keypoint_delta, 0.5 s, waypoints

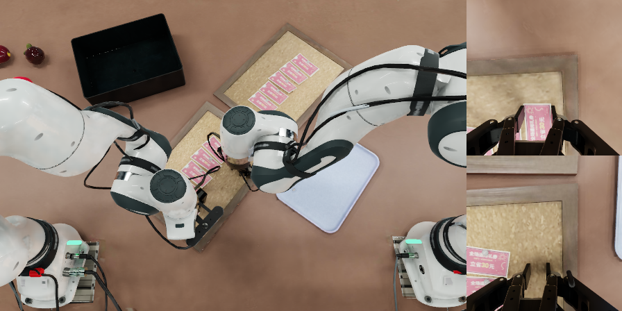R -1 1021 321, -1 100 0, 78 1 -63, 29. L -139 1022 181, 1 100 0, -66 1 -75, 46. Camera 1038, -1 94 34, 100 1 0

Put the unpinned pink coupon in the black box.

R501503499505500496498499501 L483437553526500531473501471
